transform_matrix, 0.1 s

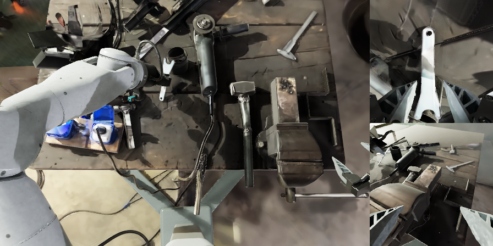R 255 -399 203, 75 30 -59, 38 -92 1, 82. L 544 59 59, 31 -44 -84, 45 85 -27, 39. Camera 166 7 888, 26 -1 -97, -4 -100 0
right matrix: 0.542 0.383 0.748 0.255 0.233 -0.924 0.305 -0.399 0.808 0.009 -0.589 0.203; gripper: 0.082
left matrix: -0.835 0.453 0.312 0.544 0.297 0.849 -0.437 0.059 -0.463 -0.272 -0.844 0.059; gripper: 0.039

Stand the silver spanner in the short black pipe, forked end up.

left matrix: -0.833 0.454 0.315 0.547 0.298 0.849 -0.436 0.054 -0.465 -0.269 -0.843 0.052; gripper: 0.040
